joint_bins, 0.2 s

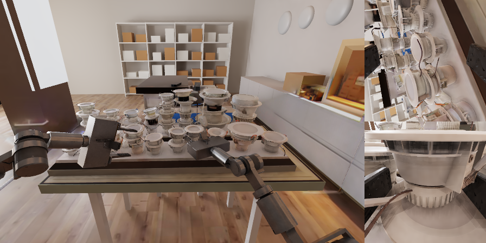R joints 153 -92 -113 -59 23 34 0, 822 -56 86, 91 41 -9, 41 -91 0, 74. L joints -145 -55 148 -117 -34 54 55, 662 215 144, 70 -58 -43, -33 27 -91, 94. Torso joints 57. Base. Camera 47 3 487, 93 0 -38, 0 -100 -1

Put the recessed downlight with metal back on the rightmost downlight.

130 127 128 132 129 126 127 199 128 128 128 128 128 128 128 255 128 128 128 128
